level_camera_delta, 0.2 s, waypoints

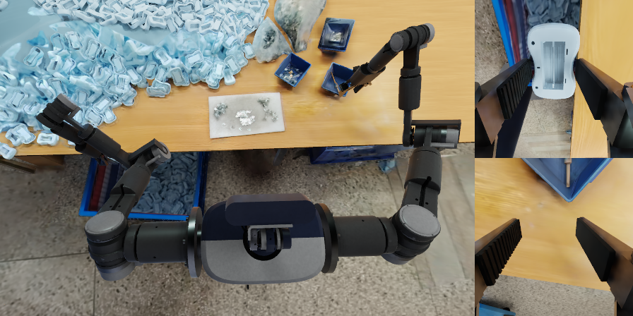R 462 954 585, -3 99 11, 96 0 27, 59. L -510 1040 330, 18 98 -2, 3 1 100, 47. Camera 1090, 0 95 30, 100 0 0

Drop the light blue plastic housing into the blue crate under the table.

R500500500500500500501 L474516454503498492496
